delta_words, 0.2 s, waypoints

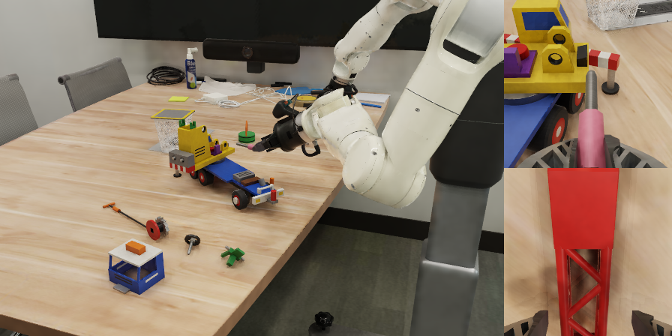R 265 500 1710, -19 92 34, -87 0 -49, 40. L 12 442 1210, -70 50 51, 59 0 81, 13. Camera 529, 0 38 93, 100 1 0

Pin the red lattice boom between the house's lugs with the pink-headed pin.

R left 1 down 10 away 4 ccw 1 L right 0 close 13
